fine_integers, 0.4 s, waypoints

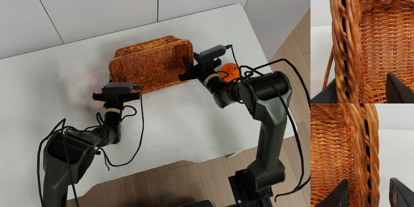R 463 -251 87, 91 18 -37, 16 -98 -7, 38. L 455 20 78, 90 -33 -27, -31 -94 12, 38. Camera 23 12 1013, 31 -9 -95, -28 -96 0
46255,-25085,8701,-24773,-1417,-16640,3782,45515,2002,7842,22867,-2577,16928,3793

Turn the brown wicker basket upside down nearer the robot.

47245,-25154,11682,-26921,-1090,-14661,3772,46289,3011,10976,24440,-3087,13860,3800
